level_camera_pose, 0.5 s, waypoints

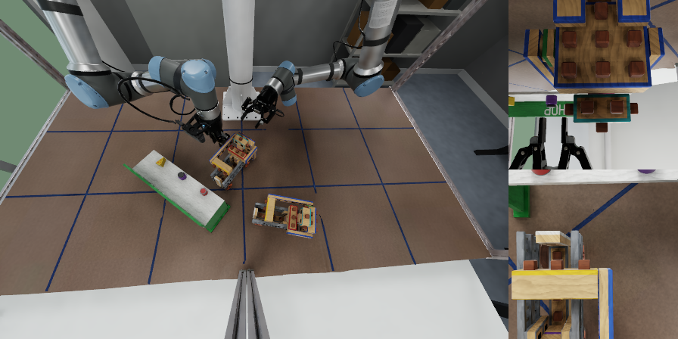R -133 575 393, 0 100 0, -83 0 56, 31. L 1 524 462, -55 26 -80, 82 0 -57, 72. Camera 809, 4 91 42, 100 -5 0
R467644348500600500417500556031 L500631366445526420582500443072

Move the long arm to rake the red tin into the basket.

R463658343501600500417500556031 L500631366445526420582500443073
